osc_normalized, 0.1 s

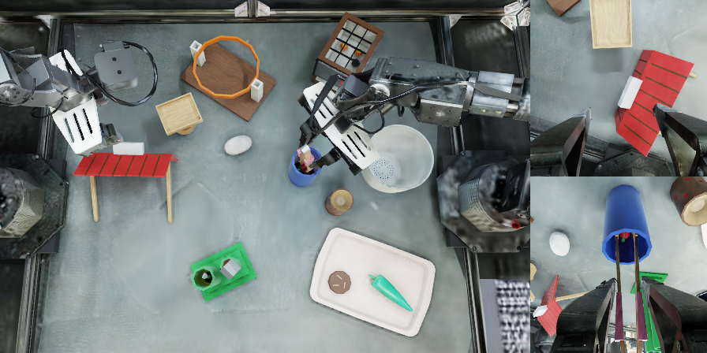R 61 -97 152, -18 32 -93, -83 -56 -3, 21. L 119 238 181, 10 -24 -97, -92 -38 0, 65. Camera -122 -7 845, 21 -2 -98, -1 -100 2

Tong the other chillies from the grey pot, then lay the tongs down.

[0.001, 0.001, -0.009, 0.000, 0.000, 0.000, 1.00, 0.000, 0.000, 0.000, 0.000, 0.000, 0.000, -1.00]
